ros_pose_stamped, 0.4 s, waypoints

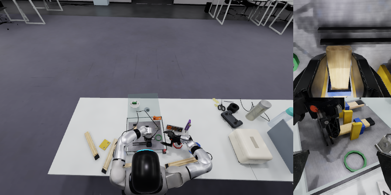R 285 -137 105, 32 82 -47, 93 -36 0, 79. L 299 -28 33, 10 1 -99, -3 100 1, 28. Camera -108 13 1027, 65 -3 -76, -3 -100 2
right_pose: {position: {x: 0.2847, y: -0.1374, z: 0.1054}, orientation: {x: -0.709, y: -0.483, z: -0.424, w: 0.290}}
right_gripper: {position: 0.0793}
left_pose: {position: {x: 0.2991, y: -0.0275, z: 0.0328}, orientation: {x: -0.017, y: 0.999, z: 0.006, w: 0.050}}
left_gripper: {position: 0.0282}

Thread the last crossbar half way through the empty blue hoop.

right_pose: {position: {x: 0.2850, y: -0.1367, z: 0.1056}, orientation: {x: -0.709, y: -0.483, z: -0.424, w: 0.290}}
right_gripper: {position: 0.0801}
left_pose: {position: {x: 0.3110, y: -0.0274, z: 0.0331}, orientation: {x: -0.018, y: 0.999, z: 0.002, w: 0.048}}
left_gripper: {position: 0.0000}
